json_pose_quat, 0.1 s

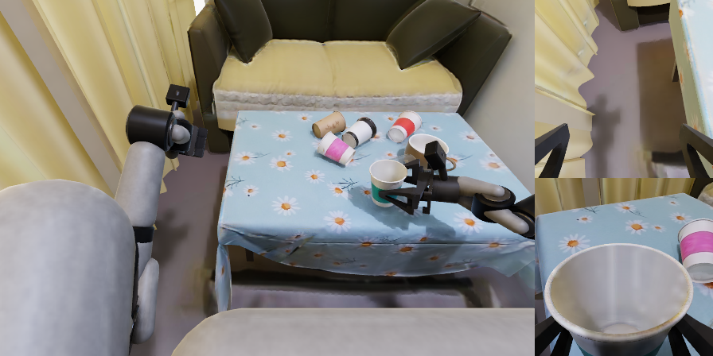R 484 -219 88, 44 84 -33, 89 -45 4, 69. L 589 274 134, 74 11 -66, -4 -98 -21, 89. Base. Camera 64 59 534, 70 0 -71, 0 -100 0
{"right": {"position": [0.484, -0.219, 0.088], "rotation": [0.291, -0.687, -0.437, -0.502], "gripper": 0.069}, "left": {"position": [0.589, 0.274, 0.134], "rotation": [0.089, -0.910, 0.060, -0.401], "gripper": 0.089}, "base": [0.000, 0.000, 0.000]}

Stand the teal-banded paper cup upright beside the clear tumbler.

{"right": {"position": [0.479, -0.223, 0.071], "rotation": [0.313, -0.675, -0.403, -0.533], "gripper": 0.068}, "left": {"gripper": 0.090}}
